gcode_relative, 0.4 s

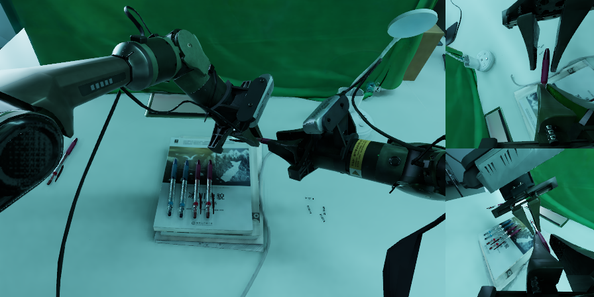R 362 -60 160, 58 72 -39, 78 -63 -1, 25. L 386 -17 144, 5 -63 -77, -82 42 -39, 8. Camera 5 53 518, 68 -2 -73, 2 -100 4

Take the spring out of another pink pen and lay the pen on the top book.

T1 G91 G1 X-0.2 Y0.0 Z0.0 A0.0 B0.0 C0.0 S23.8
T2 G91 G1 X0.0 Y0.0 Z0.0 A0.0 B0.0 C0.0 S0.0
